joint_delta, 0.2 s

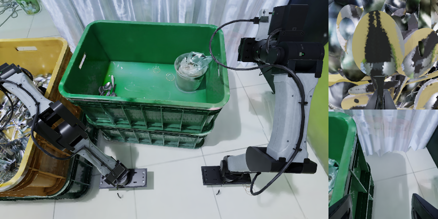R joints -4 81 117 -75 0 0, 330 -253 522, 78 -6 -62, -8 -100 0, 59. L joints 48 113 113 -81 0 -19, 273 532 283, 11 12 -99, 92 -39 6, 5. Camera -120 33 941, 48 0 -87, -3 -100 -2

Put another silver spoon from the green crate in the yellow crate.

R500500500500500500501 L500500500501499500517
